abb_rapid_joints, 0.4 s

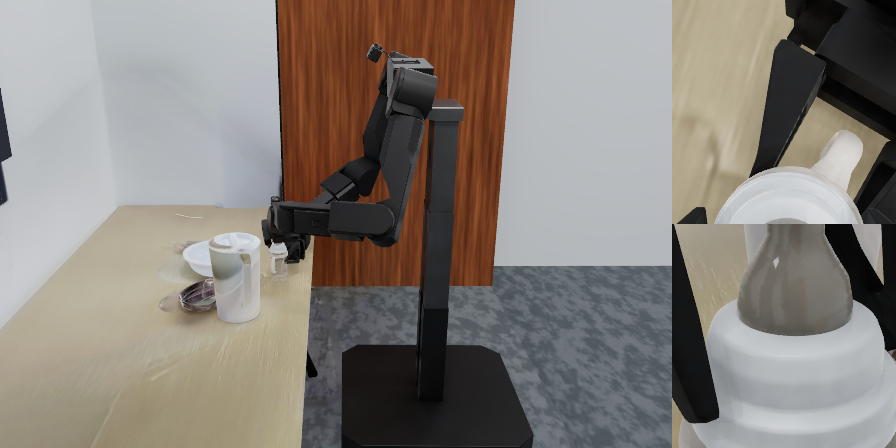R joints -20 -3 38 -44 11 37 -33, 491 150 62, 27 96 -5, 96 -27 0, 39. L joints 16 -29 -22 83 30 -59 -50, 495 151 114, 17 -59 -79, -96 -28 0, 49. Torso joints 20. Base. Camera 300 1982 846, 1 -94 -34, -100 -1 0
T_ROB_R: MoveAbsJ [-20.2,-2.9,38.4,-44.2,11.2,36.8,-32.5], vmax, fine, tool0;
T_ROB_R: g_MoveTo 38.6;
T_ROB_L: MoveAbsJ [15.8,-28.8,-21.6,83.1,29.9,-58.8,-49.7], vmax, fine, tool0;
T_ROB_L: g_MoveTo 49.1;
Set_torso [20.0];
Set_base [0.0,0.0,0.0];

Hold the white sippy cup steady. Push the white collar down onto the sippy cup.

T_ROB_R: g_MoveTo 27.9;
T_ROB_L: MoveAbsJ [15.7,-28.7,-21.5,82.9,29.6,-58.9,-49.2], vmax, fine, tool0;
T_ROB_L: g_MoveTo 38.6;
